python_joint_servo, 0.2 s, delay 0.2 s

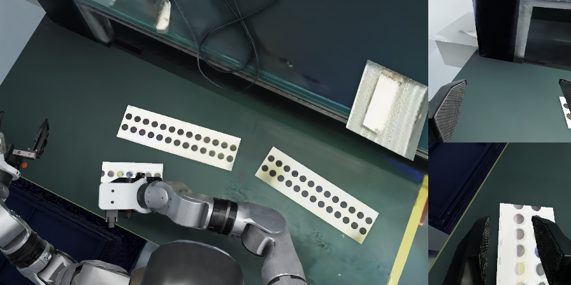R joints -64 7 66 7 26 49 19, 151 219 60, -7 75 -65, 96 22 15, 36. L joints -3 34 68 -21 -10 55 -59, 238 392 182, 96 5 -26, 6 -100 1, 82. Camera 101 -6 959, 22 5 -97, 24 -97 0
right.servo_j([-1.118, 0.130, 1.160, 0.125, 0.445, 0.855, 0.340])
right.gripper.move(0.036)
left.servo_j([-0.050, 0.601, 1.180, -0.365, -0.177, 0.964, -1.037])
left.gripper.move(0.082)

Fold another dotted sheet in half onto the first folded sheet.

right.servo_j([-1.113, 0.038, 1.093, -0.028, 0.488, 0.891, 0.356])
